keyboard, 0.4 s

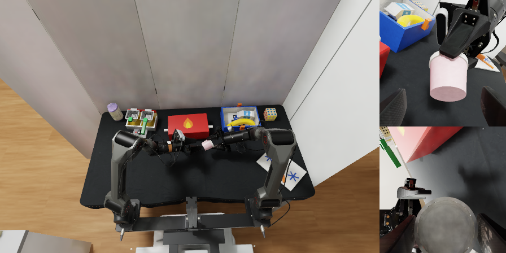R 90 933 516, -88 47 5, 42 83 -35, 55. L 13 923 503, 95 23 22, 30 -49 -82, 71. Camera 1042, -2 83 55, 100 3 0

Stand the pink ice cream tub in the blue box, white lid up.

R> d10 r6 w20 i7 q4 l4 x41 L> a42 r16 s4 i1 q8 j6 z2
